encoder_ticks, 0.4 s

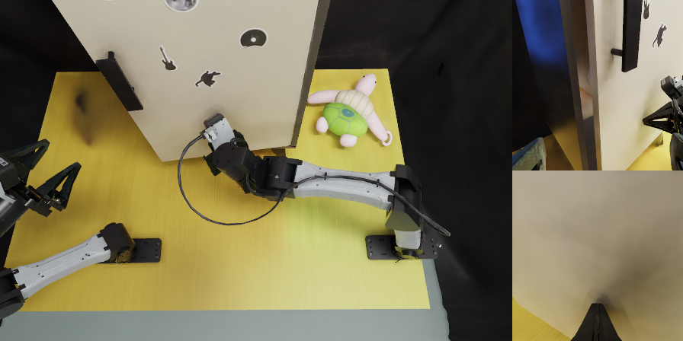R joints 77 114 104 -14 37 15, 230 130 278, 75 56 -34, 60 -80 1, 0. L joints -55 28 90 -65 -20 -1, 93 368 468, 82 -57 -6, -57 -82 -1, 77. Camera -154 16 1014, 37 0 -93, -1 -100 -1
2919,3350,3226,1883,2467,2221,0,1419,2366,3068,1303,1817,2038,77

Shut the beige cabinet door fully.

2900,3387,3271,1845,2485,2239,0,1419,2366,3068,1303,1817,2038,77
